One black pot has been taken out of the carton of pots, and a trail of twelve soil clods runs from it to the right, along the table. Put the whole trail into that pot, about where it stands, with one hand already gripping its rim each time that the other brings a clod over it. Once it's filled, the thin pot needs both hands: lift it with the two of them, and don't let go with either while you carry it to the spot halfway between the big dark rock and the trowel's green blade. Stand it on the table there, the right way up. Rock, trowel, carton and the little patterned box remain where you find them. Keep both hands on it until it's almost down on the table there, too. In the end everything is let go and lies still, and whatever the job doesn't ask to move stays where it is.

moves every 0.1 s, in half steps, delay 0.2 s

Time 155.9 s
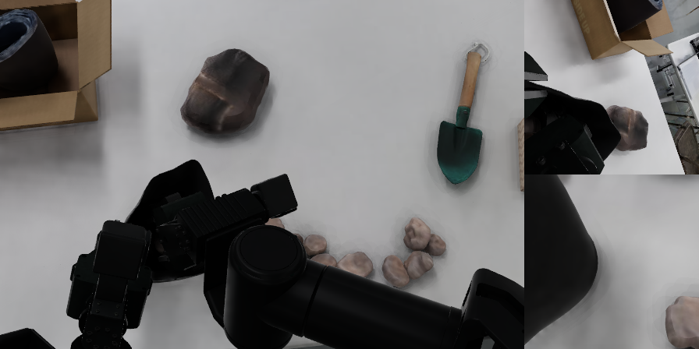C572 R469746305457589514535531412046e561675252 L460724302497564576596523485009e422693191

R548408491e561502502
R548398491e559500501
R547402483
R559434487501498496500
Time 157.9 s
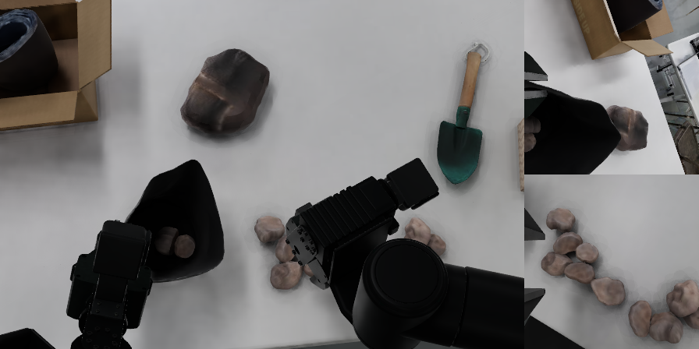C572 R518737297489599503551509414046e594668254 L460724302496564576596523485009e422693191

R536522502497500491500
R528518500497500491500e507486505
R522514500499500494500e505486507
R521508505501500494500
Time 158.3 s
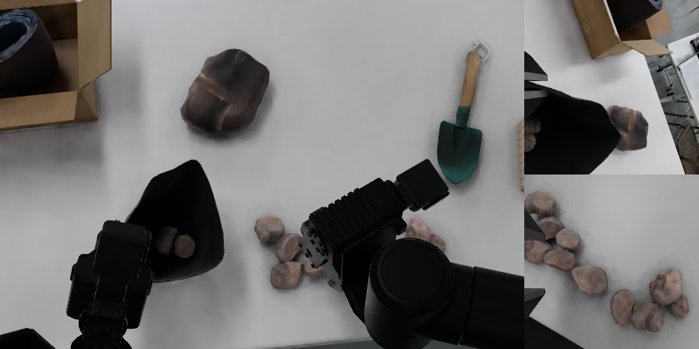C572 R524742296495600500553503415046e595667253 L460724302496564576596523485009e422693191

R520510501
R518510501499500496500
R518510501
R518510501499500496500
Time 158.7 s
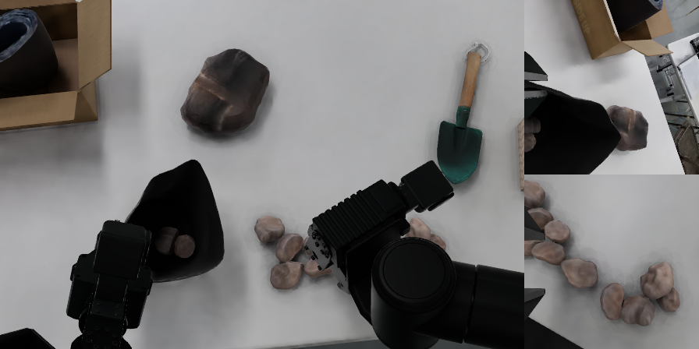C572 R527744296498600500554502416046e596666254 L460724302496564576596523485009e422693191

R514508500
R508504501
R506500503
R506500503
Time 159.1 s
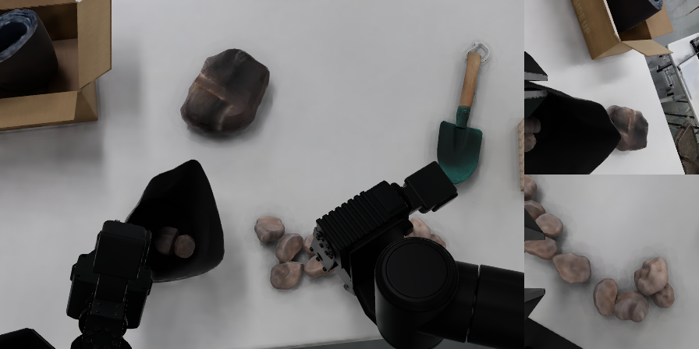C572 R528745296499600500554500416046e596666254 L460724302496564576596523485009e422693191

R506500501
R506502501
hold
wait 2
R510510504500510500500
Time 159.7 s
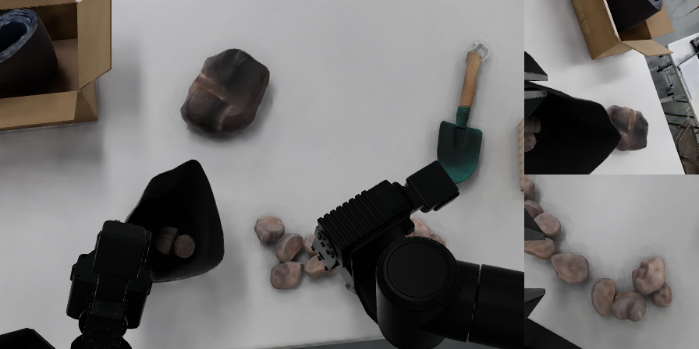C572 R529745296500600500554500416046e596666254 L460724302496564576596523485009e422693191

R517518505500520500500
R519532505500522500500
R517540505500520500500
R510532500498516500500
R501526496498506502500
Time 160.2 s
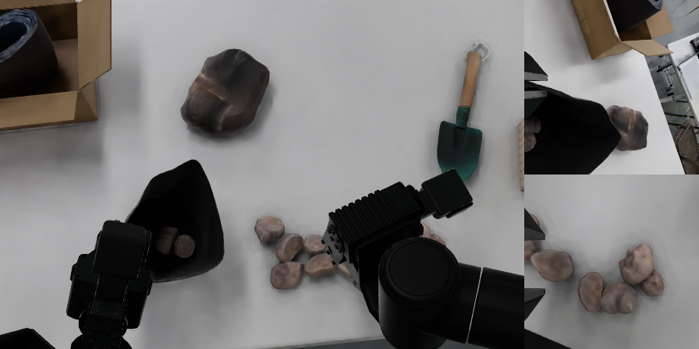C572 R533751298500600501541501409046e596668252 L460724302496564576596523485009e422693191

R496524499
R496524497
R494518497
R494516497
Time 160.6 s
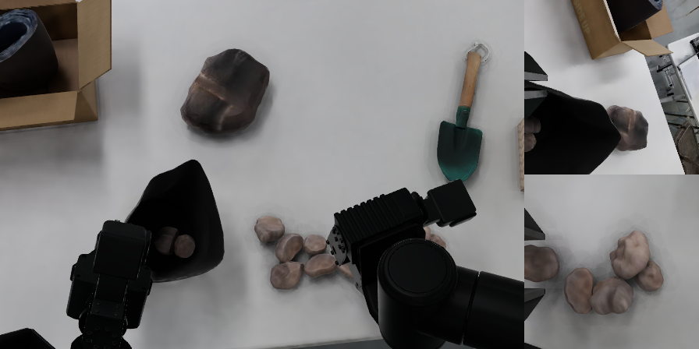C572 R534755298500600500538500408046e595670251 L460724302496564576596523485009e422693191

R496516497
R494516497
R494514497e491516491
R494508497e493514491
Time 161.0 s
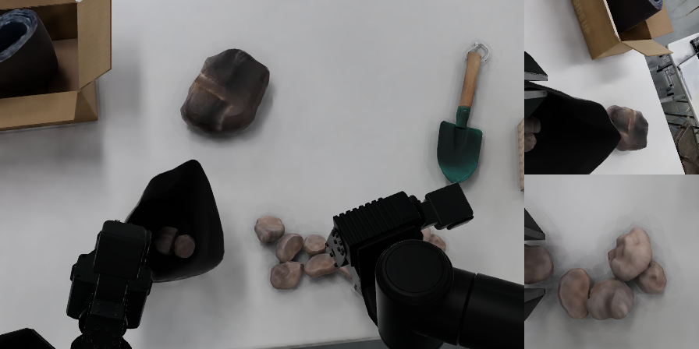C572 R534758298500600500538500408046e594672250 L460724302496564576596523485009e422693191

R495506495500502500460
R494502499500500500460
R494500497500500502463
R496500497500500502463
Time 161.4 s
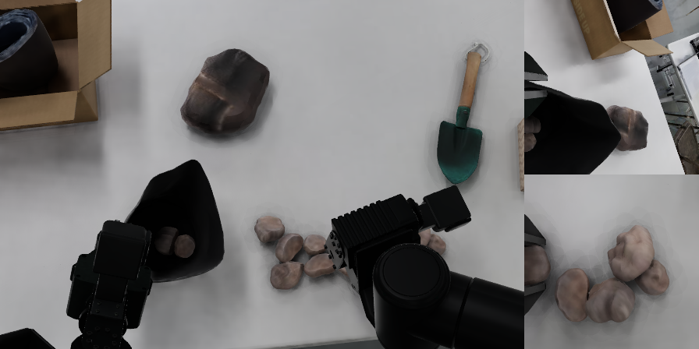C572 R534760298500600500538500408037e593673249 L460724302496564576596523485009e422693191

R498500498500500500463
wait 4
R498478500
R498456500
R493422507505500509490
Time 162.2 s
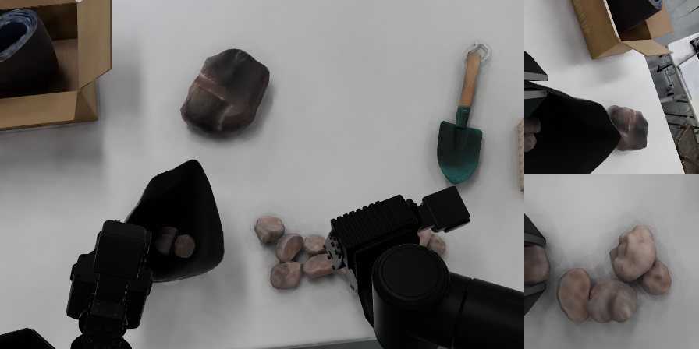C572 R533759297500600499538499408037e595673249 L460724302496564576596523485009e422693191

R489400508507498517490
R460404510509498522490
R433418512511498522490
R424438508507498519490
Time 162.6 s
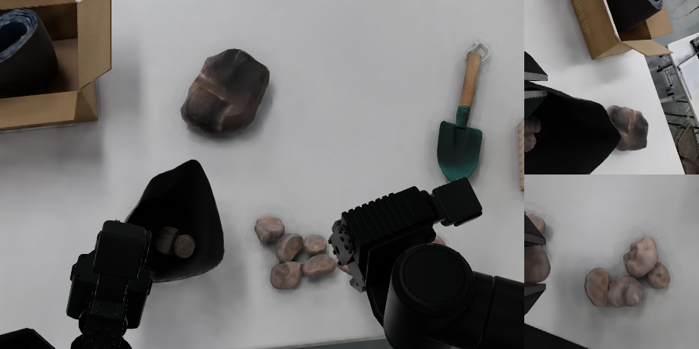C572 R531744297493600502539505408037e599670250 L460724302496564576596523485009e422693191

R428454507506498515490
R432462507506498513490
R432462505506498513490
R434460508506500515490
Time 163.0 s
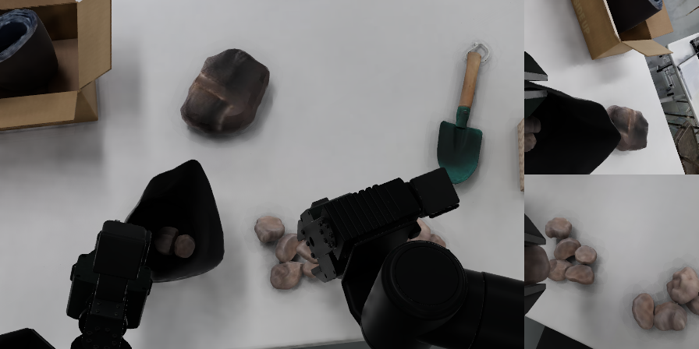C572 R515732298480598507539515409037e595669252 L460724302496564576596523485009e422693191

R434460506506500515490
R434462506506498513490
R433462503506498513490
R434460508506500515490
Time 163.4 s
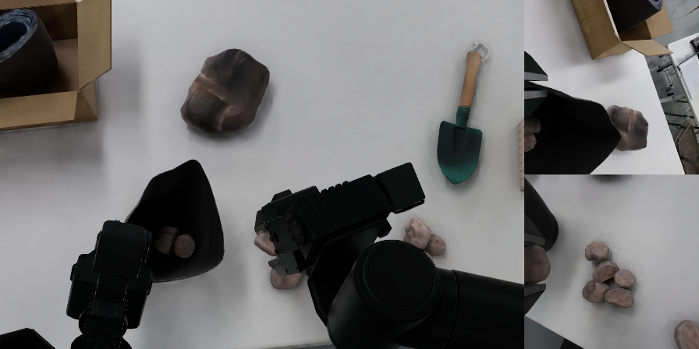C572 R502725299470595510538522410037e589670254 L460724302496564576596523485009e422693191

R432468509506500515490
R429478511506498513490
R436486508504498513490e457518493
R452518509503500507490e461522488
